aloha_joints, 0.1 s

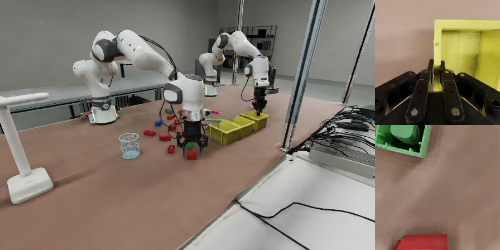R joints 1 52 12 -76 -11 126 -122, 730 -395 28, -1 1 -100, 66 75 0, 68. L joints -20 48 -7 -78 9 138 -25, 713 209 73, 14 -7 -99, -6 -100 7, 10. Camera 1295 -925 505, -69 61 -40, 66 75 0
[-0.346, 0.839, -0.123, -1.368, 0.153, 2.407, -0.439, 0.12, 0.017, 0.910, 0.201, -1.318, -0.189, 2.203, -2.131, 0.80]

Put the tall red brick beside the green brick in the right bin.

[-0.346, 0.839, -0.123, -1.368, 0.153, 2.407, -0.439, 0.01, 0.019, 0.893, 0.197, -1.344, -0.194, 2.217, -2.125, 0.57]
